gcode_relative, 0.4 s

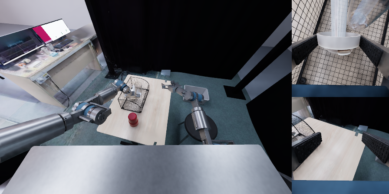R 741 -193 200, 84 20 -50, 24 -97 0, 87. L 699 136 48, 50 -1 -86, -2 -100 0, 84. Base. Camera 53 -2 862, 62 1 -78, 0 -100 -1

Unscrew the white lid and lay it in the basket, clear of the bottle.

T1 G91 G1 X0.1 Y0.0 Z1.2 A0.0 B0.0 C0.0 S88.3
T2 G91 G1 X-3.2 Y-1.2 Z-5.5 A0.1 B0.4 C0.1 S79.6
